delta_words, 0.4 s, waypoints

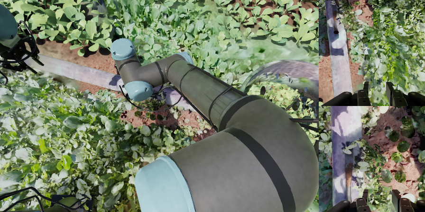R -120 736 357, 0 100 -1, -31 -1 -95, 44. L -471 539 375, 16 99 -7, -45 0 -89, 34. Camera 1135, -2 93 37, 100 2 0

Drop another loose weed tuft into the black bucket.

R left 6 down 50 ccw 1 close 1 L right 0 close 1
